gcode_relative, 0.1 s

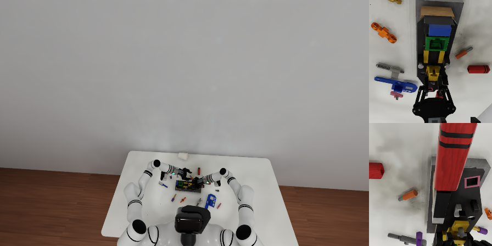R 375 -18 92, -1 71 -71, -100 -1 0, 21. L 408 1 184, 0 -81 -59, 100 -3 4, 43. Camera -51 22 1338, 66 3 -75, 4 -100 0

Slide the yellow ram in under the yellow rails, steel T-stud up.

T1 G91 G1 X-0.4 Y1.4 Z-3.1 A0.0 B0.2 C0.4 S0.0
T2 G91 G1 X0.0 Y0.0 Z0.0 A0.0 B0.0 C0.0 S44.1
